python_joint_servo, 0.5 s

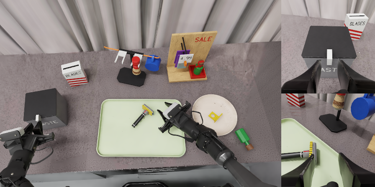R joints 24 74 -37 -63 -16 48, 333 -99 96, 71 55 -43, 65 -75 12, 38. L joints 52 46 -38 -56 47 65, 252 386 158, 87 14 -48, 16 -99 0, 27. Camera 17 -8 848, 46 0 -89, -3 -100 -2
right.servo_j([0.418, 1.292, -0.648, -1.094, -0.279, 0.840])
right.gripper.move(0.038)
left.servo_j([0.909, 0.809, -0.660, -0.969, 0.813, 1.143])
left.gripper.move(0.027)

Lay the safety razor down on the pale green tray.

right.servo_j([0.432, 1.336, -0.589, -1.087, -0.333, 0.806])
right.gripper.move(0.039)
left.gripper.move(0.028)
